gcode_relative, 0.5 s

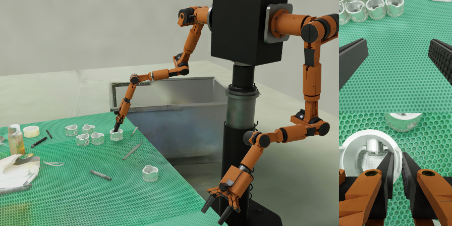R 327 -686 78, 37 -14 -92, -33 -94 1, 9. L 559 392 174, 75 0 -67, -1 -100 -1, 72. Base. Camera 1274 1104 913, -57 -75 -34, -80 60 0

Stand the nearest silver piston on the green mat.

T1 G91 G1 X9.2 Y27.2 Z44.9 A0.0 B0.0 C0.0 S0.0
